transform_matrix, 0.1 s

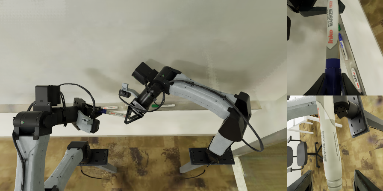R 106 77 246, -53 65 -55, 63 -13 -76, 49. L 127 194 272, 38 -68 -63, -70 24 -67, 18. Camera -131 7 844, 49 2 -87, -1 -100 -2
right matrix: 0.565 0.634 -0.529 0.106 0.752 -0.131 0.646 0.077 0.340 -0.762 -0.550 0.246; gripper: 0.049
left matrix: -0.604 -0.700 0.381 0.127 -0.699 0.235 -0.675 0.194 0.383 -0.674 -0.631 0.272; gripper: 0.018

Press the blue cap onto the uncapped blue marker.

right matrix: 0.535 0.668 -0.517 0.105 0.744 -0.083 0.663 0.045 0.400 -0.739 -0.541 0.255; gripper: 0.050
left matrix: -0.614 -0.701 0.363 0.124 -0.673 0.224 -0.704 0.188 0.412 -0.677 -0.610 0.275; gripper: 0.000
